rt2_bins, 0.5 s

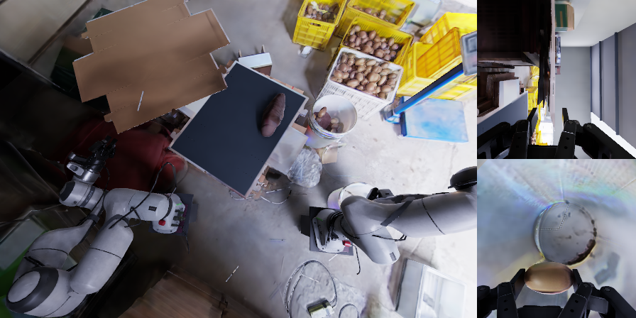R 106 -747 234, -7 6 -100, 81 -58 -10, 70. L 299 724 623, 94 -35 3, -3 0 100, 40. Camera 24 10 1466, 26 6 -96, 10 -99 -4

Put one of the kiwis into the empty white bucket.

0 128 127 47 128 128 128 54 128 128 128 128 128 128 140
